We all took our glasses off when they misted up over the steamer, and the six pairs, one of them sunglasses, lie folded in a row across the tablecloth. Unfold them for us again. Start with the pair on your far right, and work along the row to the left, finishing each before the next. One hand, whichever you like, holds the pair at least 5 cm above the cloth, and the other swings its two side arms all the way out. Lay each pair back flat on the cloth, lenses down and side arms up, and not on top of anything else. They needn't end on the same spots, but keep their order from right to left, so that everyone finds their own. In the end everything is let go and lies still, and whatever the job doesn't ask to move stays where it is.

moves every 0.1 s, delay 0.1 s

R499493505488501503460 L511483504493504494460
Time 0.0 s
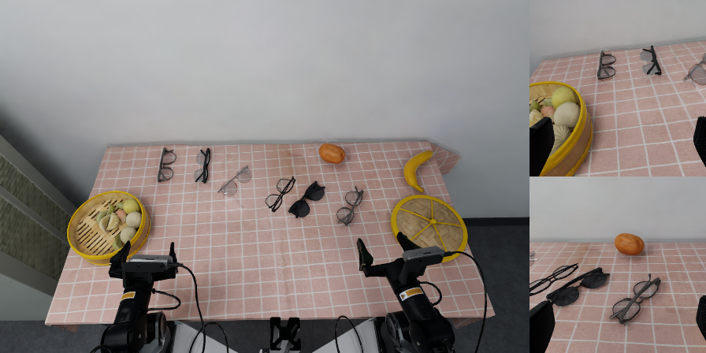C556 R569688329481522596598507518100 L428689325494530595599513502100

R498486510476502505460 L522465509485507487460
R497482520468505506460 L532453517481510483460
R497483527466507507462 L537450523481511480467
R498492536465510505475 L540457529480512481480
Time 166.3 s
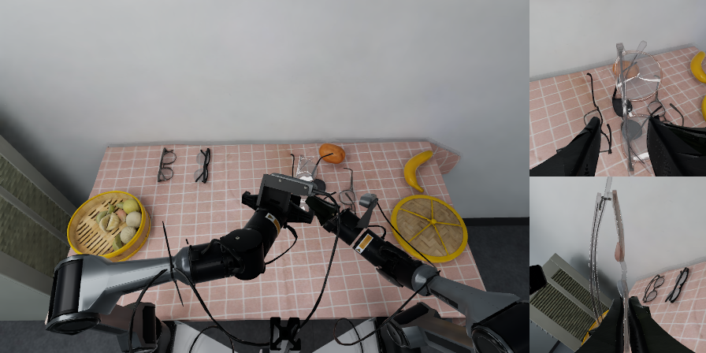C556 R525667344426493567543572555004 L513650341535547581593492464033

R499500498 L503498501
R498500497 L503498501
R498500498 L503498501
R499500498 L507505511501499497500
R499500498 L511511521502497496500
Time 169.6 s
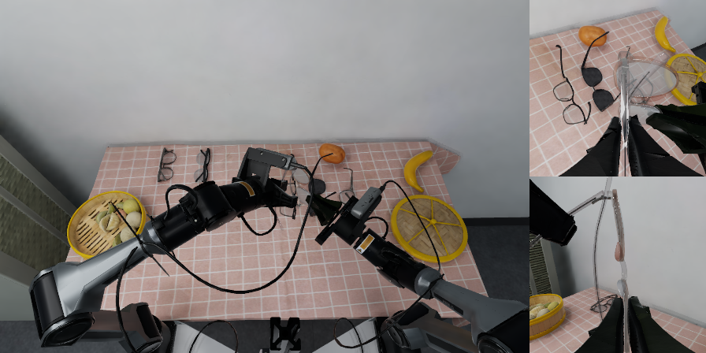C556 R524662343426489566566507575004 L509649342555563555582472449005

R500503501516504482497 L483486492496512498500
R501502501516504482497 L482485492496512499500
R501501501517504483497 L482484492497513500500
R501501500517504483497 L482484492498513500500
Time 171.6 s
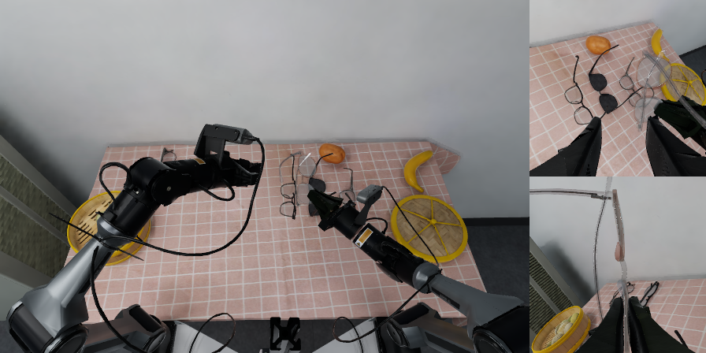C556 R527667349430499571559555559004 L494638347558560555581466451032

R501509508473501522497 L548531519507485513500
R501509508474501521497 L552531517508486514500
R502509509474502522497 L550533510509489515500
R502509509474502522497 L546537504509490517500
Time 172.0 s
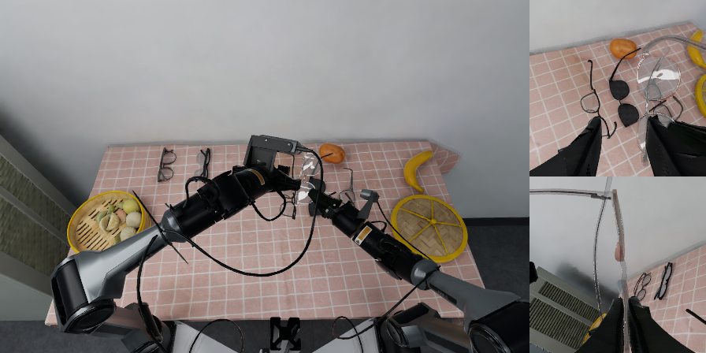C556 R527670351431502572542583537004 L510650353538564566592484463032

R501507506482502514497 L528525502506494511500
R500504504491501506497 L512511501503496505500
R499502502 L502499501
R498501501 L499495501
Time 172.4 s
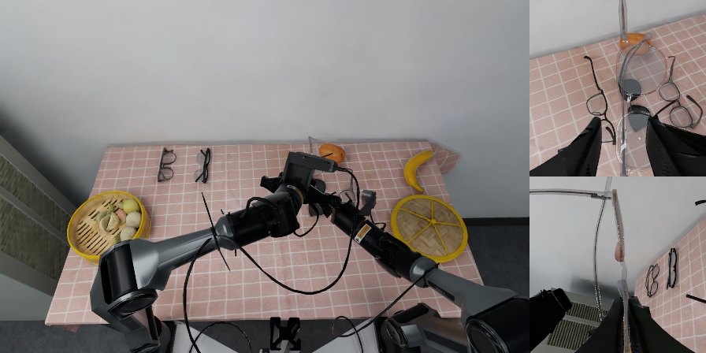C556 R528672352432505573528594520004 L520659353525565572595499468032

R498500501 L499497501
R499500501
R499501502
R499500502
R498500501
R498500501
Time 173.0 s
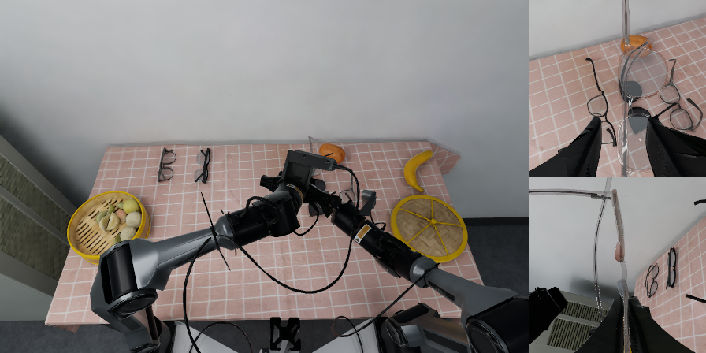C556 R528672352432506573528594519004 L520659353525565572595499469032

R498500501
hold
hold
hold
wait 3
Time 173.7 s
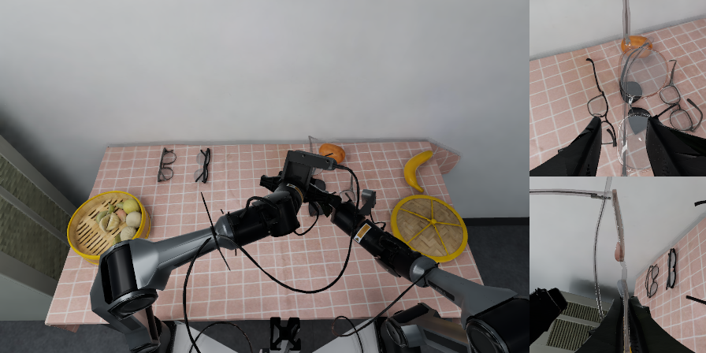C556 R528671353432506573529594519004 L520659353525564572595498469032

hold
hold
hold
hold
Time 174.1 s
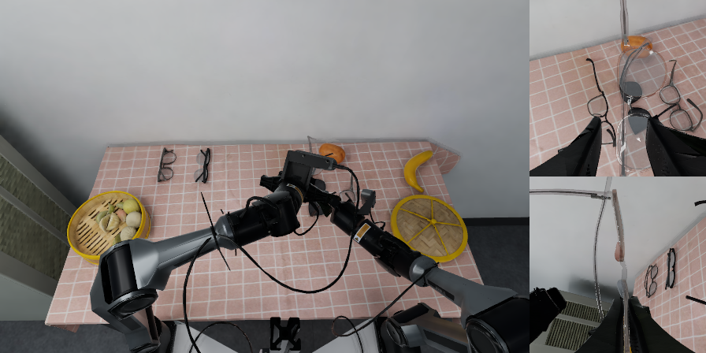C556 R528672353432506573529594519004 L520659353525564572595498469032

hold
L503506507497501500500
L505513513494502500500
L508519518495502501500
L512525519496503501500
L512521515498503500500
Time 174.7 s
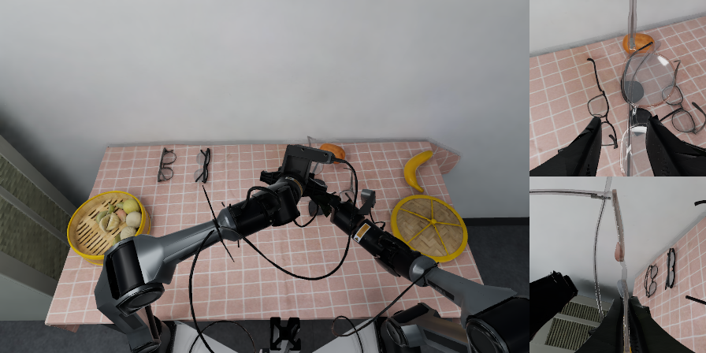C556 R528672353432506573529594519004 L520661358524567570595497469032

L511516510498503500500
L509511507
L508510507
L507508504
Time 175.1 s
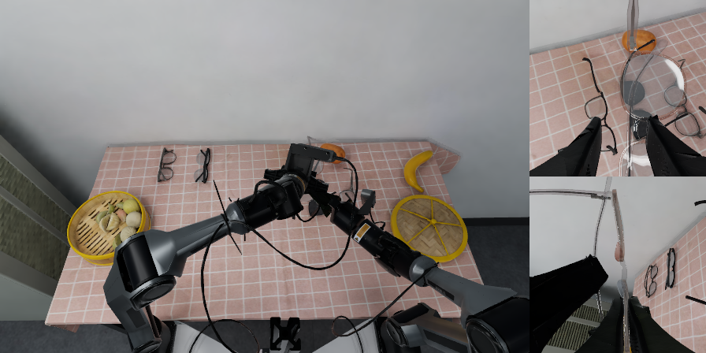C556 R528672353432506573529594519004 L522666362524568569595497469032

L506506502
L506504500
L505503500
L505503499500502499474
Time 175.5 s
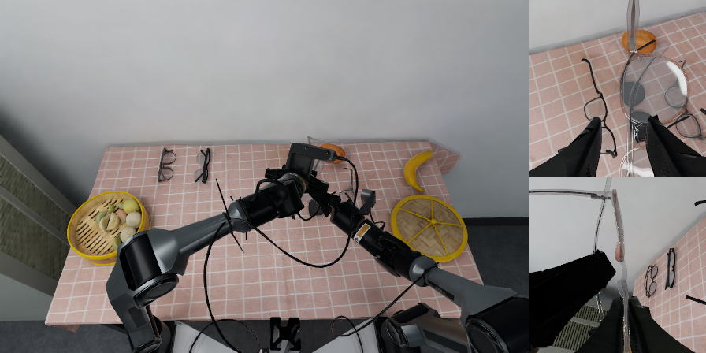C556 R528672353432506573529594519004 L522667363524568569595497469032

L505504499500502499474
L505504499499502499487
L502505500
L502505500
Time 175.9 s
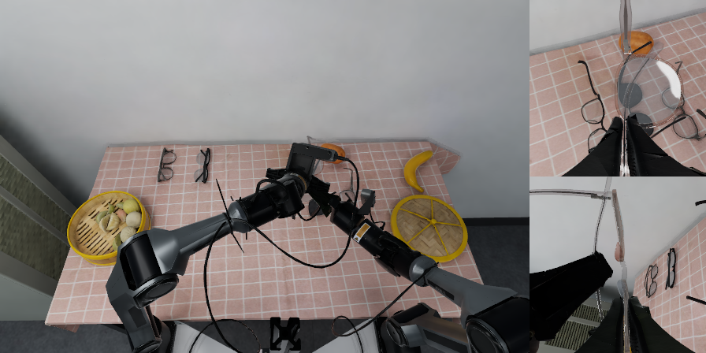C556 R528672353432506573529594519004 L523666363526568569595497468004

L502505500
R502502501499500501497 L500496494501501500500
R503503501497501502497 L498488488502502499500
R503503501496501502497 L496484483503502499500
R504505502495502502497 L495481478504502498500
R506506503495502501497 L494483474504502498500
R507507504495503501497 L494486471504502498500
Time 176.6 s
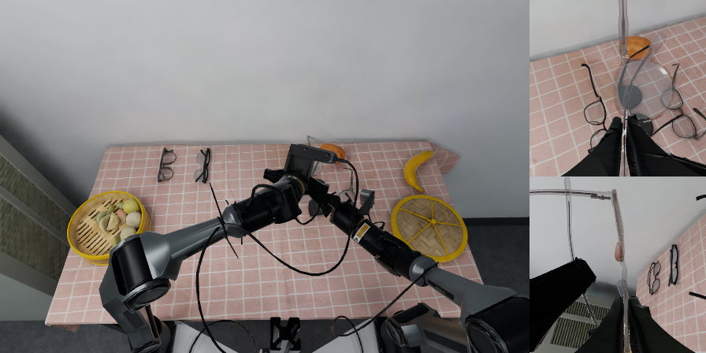C556 R527672352431506572526595517004 L521662359527565571594498467004

R508508504495504501497 L494492469504502499500
R508508505495504501497 L494497470504502499500
R508507505495504501497 L496500476502502499500
R509508505494504501497 L498504479503502498500
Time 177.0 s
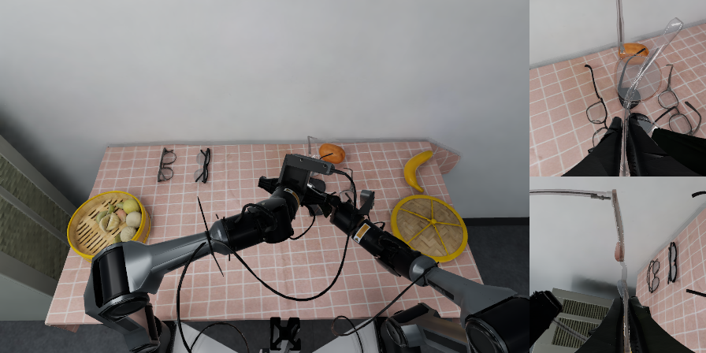C556 R527672352431507572526595515004 L519658352528560575594499466004

R509508505494505502497 L498506480505502497500
R509506505494504502497 L499506482506503497500
R509506505494504503497 L500506486509503495500
R510506505493505503497 L502506488512503494500
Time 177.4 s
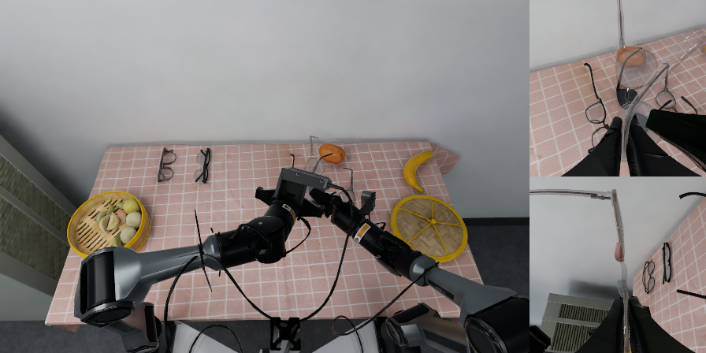C556 R529674353433510573525596510004 L518659347530554579594499465004

R508505504494504503497 L502506490511503495500
R508505504494504503497 L502506491512503494500
R509505504495504503497 L502506491513504494500
R509504504495504503497 L502506491512504494500
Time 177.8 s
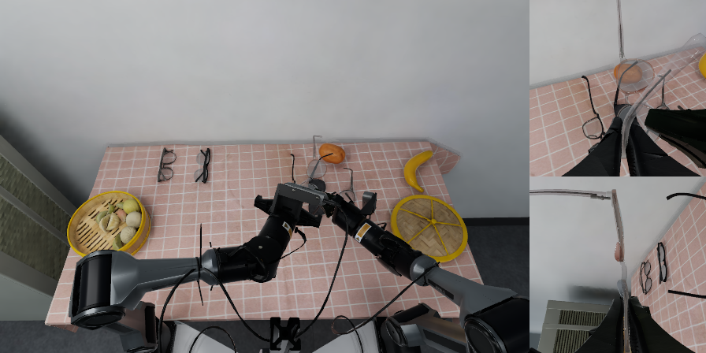C556 R530676353434513574524597505004 L518660345534540585593498463004

R508503504495504503497 L502505492507503497500
R508502504495504504497 L503504492503503499500
R508502504496504504497 L503504492
R508501505496505503497 L503504492
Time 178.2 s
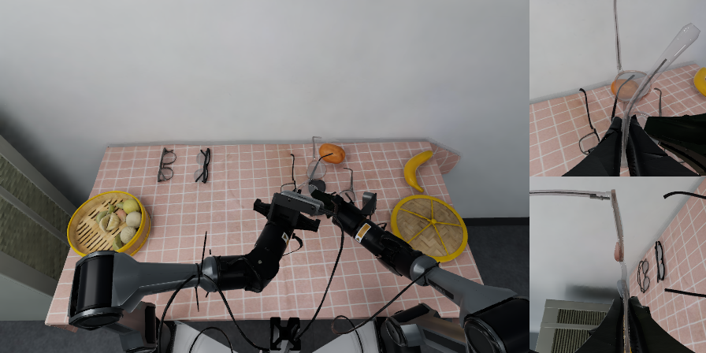C556 R530676353434514574524597504004 L518661345537531588592498462004

R508501505496505503497 L503504493
R508501504496504503497 L503505492
R508501505497504503497 L503505492
R508501505497505503497 L503505493
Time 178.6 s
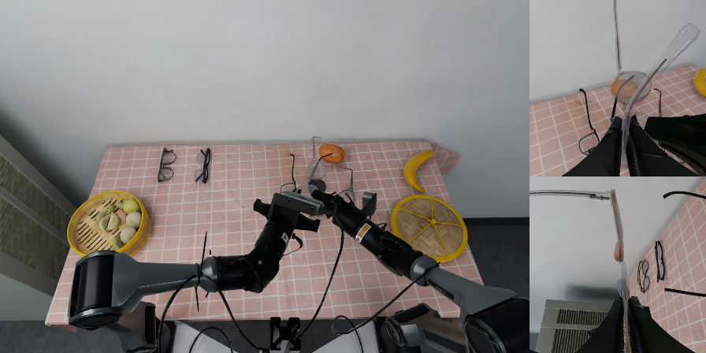C556 R530676353434514574524597504004 L518661345537531588592498462004

R508501505497504503497 L503505493
R508502505497504503497 L503504493
R508501505496504503497 L503505492
R508501505497504503497 L503505492
R508501505497504503497 L503505493
R508501505497505503497 L502505493
R508501505497505503497 L502505493
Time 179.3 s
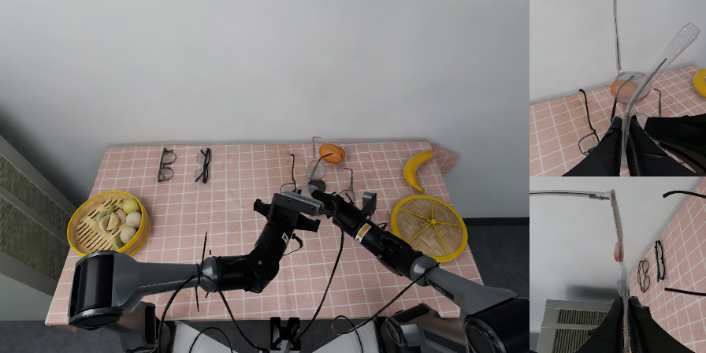C556 R530676353434514574524597503004 L518661345537531588592498462004

R508501505497504503497 L503505493
R508502505497504503497 L503505493
R508502505497504503497 L503505492
R508501505497504503497 L503505492
R508501505497504503497 L503505493
R508502505497504503497 L503505492
R508501505497504503497 L503505492
R508501505497504503497 L503505492
R508502505497504503497 L503505492
R508502505497504503497 L503505493
R508502505497504503497 L503505493
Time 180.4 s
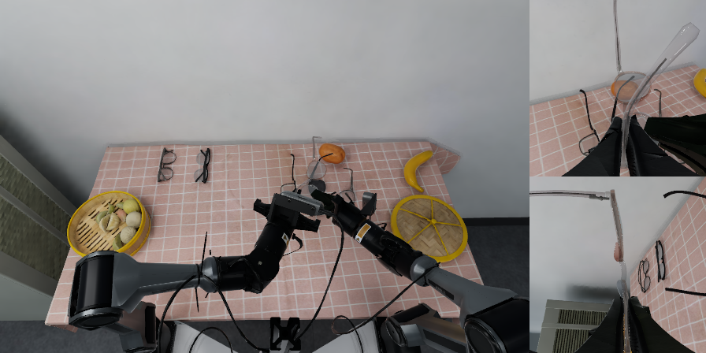C556 R530676353434514574524597503004 L518661345537530588592498462003

R508501505497505503497 L503504494
R508501506497505503497 L503504494
R508501506497505503497 L503504495
R508501506497505503523 L503504495499503500496
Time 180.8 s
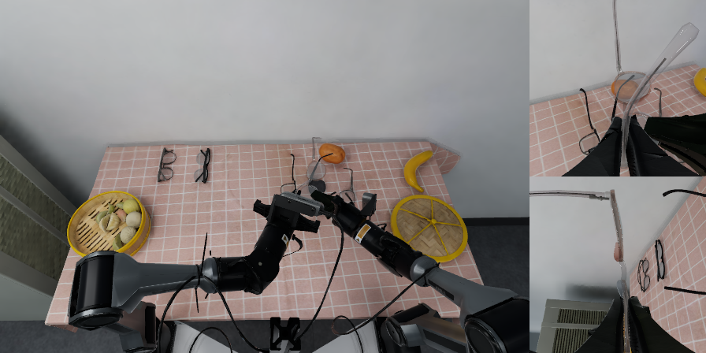C556 R530676353434514574524597503004 L518661345537531588592498462003

R508500506497505503523 L503504495
R508501505497504502516 L502503496
R505500503498502502500 L499500500500500500507
R503499502 L497499502
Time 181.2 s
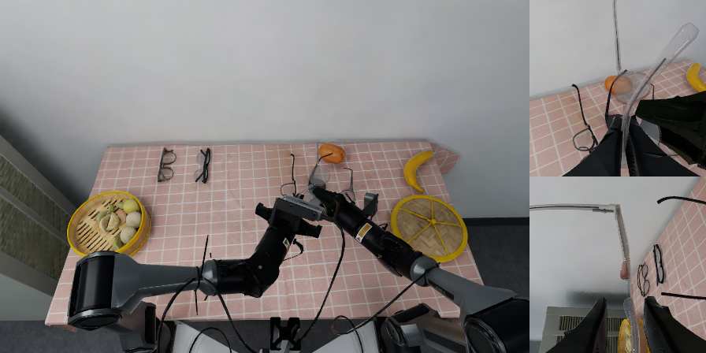C556 R531677354436514576522598500026 L520662343540532586591498459003

R502499501 L497499502
L497499503
R508498492 L496499504
R515496483 L496499504
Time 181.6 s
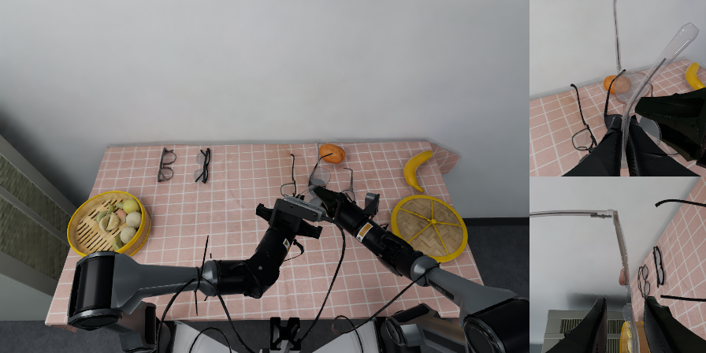C556 R532677355437514576521598499026 L520662342540532586591498458003

R519496475 L496499504
R520499472 L496499504
R515485481504501499500 L483498523497501505500
R510469489510502499500 L469498542494504510500
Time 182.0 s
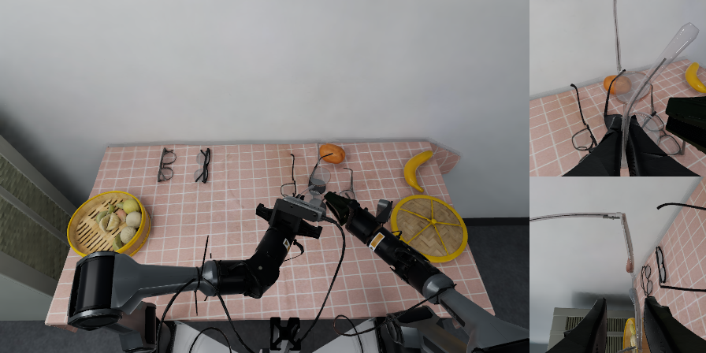C556 R538674348437512577521598501026 L520662343540532586591498458003

R508457495515504500500 L459492553496508511500
R508450498517505500500 L457487551498511509500
R510457511513506498500 L458496547502513509500
R511465523509508497500 L459508544504514510500
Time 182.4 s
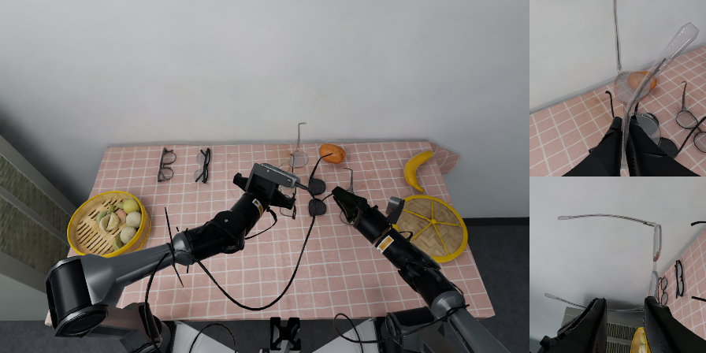C556 R540661347439501580522596516026 L505660360541540582588506453003

R508479519505506498500 L461526539503512510500
R506492511501505499500 L462537535502509510500
R504500505 L463546529500506508500
R502501502 L463553526498504507500
